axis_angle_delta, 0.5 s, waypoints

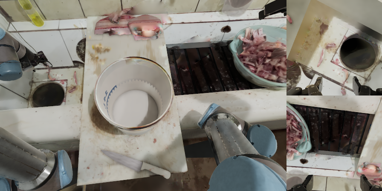R 372 -494 424, 48 0 -88, -2 100 -1, 87. L 577 442 32, 21 2 -98, -36 93 -6, 60. Camera 30 12 758, 36 -12 -92, -19 -98 5

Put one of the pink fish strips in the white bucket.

left position: 8.2 6.4 -20.8; rotation: 0.28 -0.31 0.91 22.6; gripper: 5.9
